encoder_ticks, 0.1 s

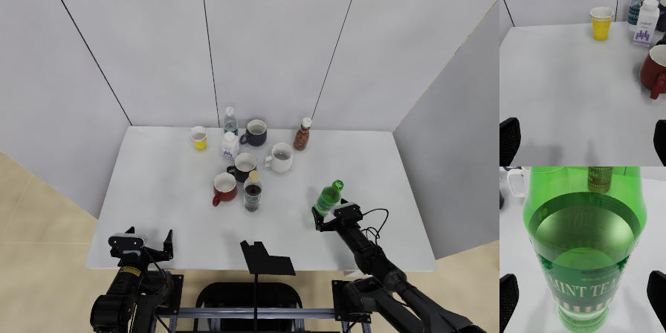R joints 19 54 -7 0 -17 -1, 248 -226 109, 85 28 -44, 31 -95 0, 100. L joints -2 1 -29 0 62 3, 111 306 199, 87 0 -50, -3 -100 -4, 100. Camera -90 47 921, 51 -1 -86, 3 -100 3
2268,2660,1969,2044,1855,2039,100,2027,2058,1713,2050,2751,2078,100

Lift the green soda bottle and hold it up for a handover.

2265,2761,1957,2037,1753,2040,100,2027,2058,1713,2050,2751,2078,100
